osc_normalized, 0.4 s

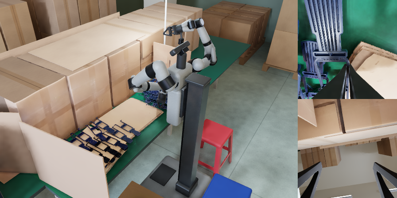R 285 -304 588, 88 6 -46, 2 98 18, 89. L 223 -132 37, 10 14 -98, -38 92 9, 4. Camera -720 1282 1277, 49 -66 -56, -80 -60 0

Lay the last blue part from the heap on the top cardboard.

[0.000, 0.000, 0.000, 0.000, 0.000, 0.000, -0.98, -0.006, 0.183, 0.297, -0.088, 0.025, -0.084, 1.00]
